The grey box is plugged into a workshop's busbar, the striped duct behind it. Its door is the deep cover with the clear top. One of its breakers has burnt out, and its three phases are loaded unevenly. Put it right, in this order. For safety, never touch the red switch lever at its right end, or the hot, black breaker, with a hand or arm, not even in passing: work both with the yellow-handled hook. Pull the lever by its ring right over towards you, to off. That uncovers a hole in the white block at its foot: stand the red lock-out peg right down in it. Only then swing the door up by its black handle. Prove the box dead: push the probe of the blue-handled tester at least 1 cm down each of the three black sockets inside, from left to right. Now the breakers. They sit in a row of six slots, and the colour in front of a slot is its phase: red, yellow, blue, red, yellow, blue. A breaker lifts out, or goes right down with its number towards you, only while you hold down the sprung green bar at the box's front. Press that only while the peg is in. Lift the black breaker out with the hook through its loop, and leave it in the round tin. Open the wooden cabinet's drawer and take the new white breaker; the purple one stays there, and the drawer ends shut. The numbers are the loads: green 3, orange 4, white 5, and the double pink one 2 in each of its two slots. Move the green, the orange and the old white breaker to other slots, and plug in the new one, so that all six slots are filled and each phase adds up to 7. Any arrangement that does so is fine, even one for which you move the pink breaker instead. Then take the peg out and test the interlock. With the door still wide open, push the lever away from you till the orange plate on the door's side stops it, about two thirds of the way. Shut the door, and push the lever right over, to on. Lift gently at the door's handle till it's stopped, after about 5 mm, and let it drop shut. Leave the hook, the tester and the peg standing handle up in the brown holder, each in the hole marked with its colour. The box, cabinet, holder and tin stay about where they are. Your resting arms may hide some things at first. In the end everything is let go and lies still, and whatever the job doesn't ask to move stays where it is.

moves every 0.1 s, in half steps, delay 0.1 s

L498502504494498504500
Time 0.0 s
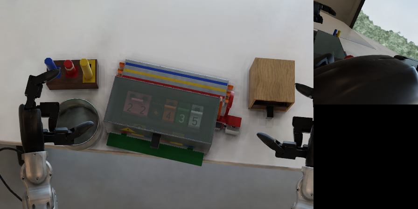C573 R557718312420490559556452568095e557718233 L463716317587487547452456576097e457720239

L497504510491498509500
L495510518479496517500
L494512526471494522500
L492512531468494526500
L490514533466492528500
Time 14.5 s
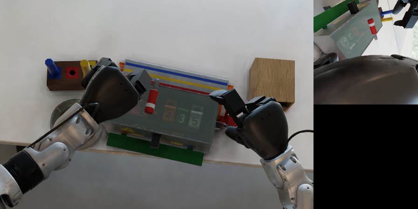C573 R531719311429558540458420542082e561716239 L484718325505587549590475536034e436688265

R458500501517488459489 L473488522476468477506
R458502501517488459492 L473490520476468477506
R458502501517488459490 L475494518476470477506
R456502501517488459492 L475494518478468477505
R456502501517488459490 L475498518476468477505
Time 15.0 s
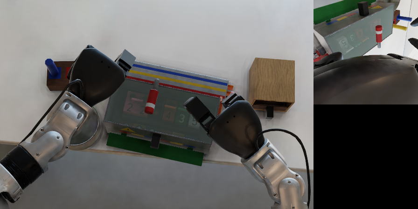C573 R522720311446573542430433526070e560716242 L479717329511594533574470561035e436688265

R456502501517488459492 L473498518476468477505
R456502501517488459489 L473500516476468477505
R454502501517488459492 L475500516478468477505
R454504499517488459489 L475500516479470479500
R454504501517488459492 L475502518479470479500
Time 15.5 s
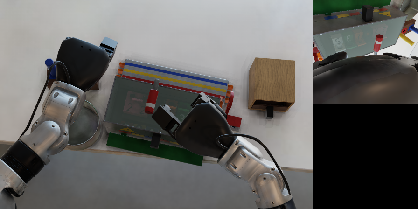C573 R513721311467581548410457511057e558716247 L474718332521596518551473582035e438690266

R456504501517488459489 L475502518479468479500
R454504501517488459492 L475504518478468477500
R454506499517488459493 L475504518478468477500
R456506499516488461495 L475504518479470479500
R472506500510492473500e502482534 L483500513487480487500
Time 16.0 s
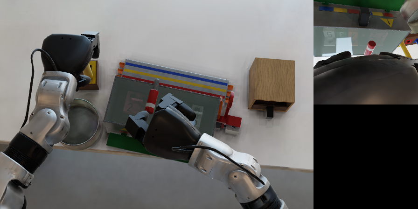C573 R503722311488582556401487499046e555714254 L469721334534594506526484595035e441692269

R480506501507496482500e510480529 L483502513487480487500
R482502501505498488500 L483504513485478485500
R480498499504498494500 L485502513487482487500
R492496503 L485500511491484489500
R496494504e509488513 L489500511491486491500
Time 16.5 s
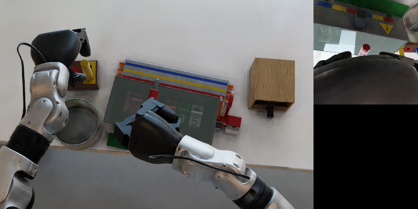C573 R499723310497580559400501494045e555711259 L466724336544590501510494599035e443692271

R498492506e513484515 L489502511491486489500
R496492504 L489500511491486491500
R494494504 L489500511492488493500
R500494506 L493498510493488492500
R502494506 L495498508496492496500
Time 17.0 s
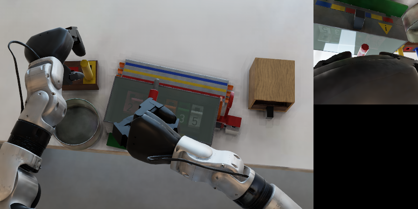C573 R499723310498580560400501494045e556710260 L464726338551586499498502600035e445692273

R500494504e509490509 L496494506
Re507492508 L498492504
L500490504
R500504498 L502490504
L500490504
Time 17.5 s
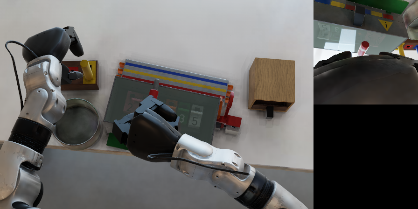C573 R499722311497579561400501494045e557709262 L463726338552585499495504600035e446692273

L500492504
L500494502
hold
hold
hold
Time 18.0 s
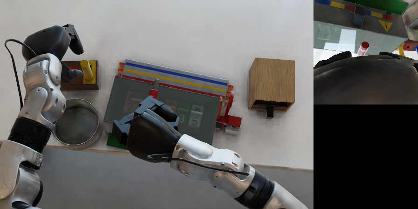C573 R499722311497579561400501494045e557709262 L463725338552585499496503600035e446692274

hold
R501500510500506500500 L504508502
R501498520500512500500 L508516501
R502506532500518500494 L514528501
R503510540502520500494 L518536501
R505522540504516500495e491492515 L514534499
